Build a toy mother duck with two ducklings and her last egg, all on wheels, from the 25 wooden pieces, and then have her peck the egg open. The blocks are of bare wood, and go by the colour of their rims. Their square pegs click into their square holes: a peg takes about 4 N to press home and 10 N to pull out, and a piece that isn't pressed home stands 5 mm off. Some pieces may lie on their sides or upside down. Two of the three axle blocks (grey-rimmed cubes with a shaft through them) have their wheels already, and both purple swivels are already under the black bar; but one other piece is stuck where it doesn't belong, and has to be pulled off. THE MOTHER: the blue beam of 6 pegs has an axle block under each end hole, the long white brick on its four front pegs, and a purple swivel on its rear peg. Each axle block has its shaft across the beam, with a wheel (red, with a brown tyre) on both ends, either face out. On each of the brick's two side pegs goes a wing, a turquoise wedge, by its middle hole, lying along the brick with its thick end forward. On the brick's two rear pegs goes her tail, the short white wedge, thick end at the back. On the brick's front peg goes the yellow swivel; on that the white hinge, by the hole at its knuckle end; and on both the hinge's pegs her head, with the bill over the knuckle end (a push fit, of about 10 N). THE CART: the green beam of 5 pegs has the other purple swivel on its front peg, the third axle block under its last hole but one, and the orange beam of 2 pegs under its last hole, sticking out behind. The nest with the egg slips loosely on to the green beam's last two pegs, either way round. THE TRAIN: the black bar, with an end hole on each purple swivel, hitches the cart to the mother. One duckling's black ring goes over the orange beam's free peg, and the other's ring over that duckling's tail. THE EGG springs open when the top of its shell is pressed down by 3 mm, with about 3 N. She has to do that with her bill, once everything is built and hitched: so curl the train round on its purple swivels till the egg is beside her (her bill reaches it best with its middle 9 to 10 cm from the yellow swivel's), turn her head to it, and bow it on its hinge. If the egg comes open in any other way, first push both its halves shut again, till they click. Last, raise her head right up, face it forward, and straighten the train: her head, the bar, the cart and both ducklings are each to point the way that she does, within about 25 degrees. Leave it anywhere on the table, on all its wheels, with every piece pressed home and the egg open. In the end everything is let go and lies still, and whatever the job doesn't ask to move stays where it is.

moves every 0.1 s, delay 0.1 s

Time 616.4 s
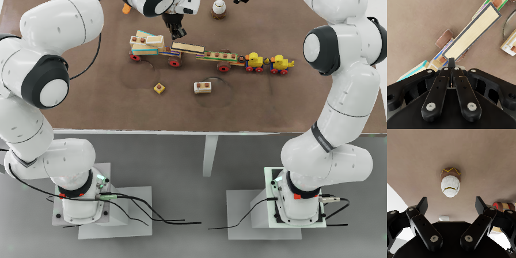C569 R541761492448585504496502400087e599681375 L484757438500600501555501417000e407665349

R505501502
R502501501
hold
hold
hold
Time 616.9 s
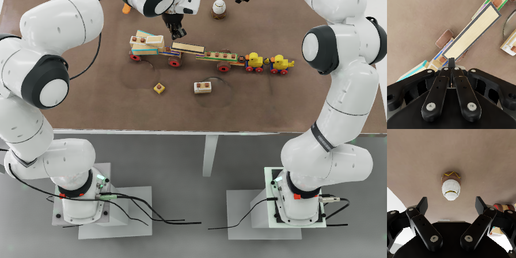C569 R542762493450587502496500400087e599682376 L484757438500600501555501417000e407665349

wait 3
L500502500
L500503500
L500508500
L501512501
L501517501
L503521502
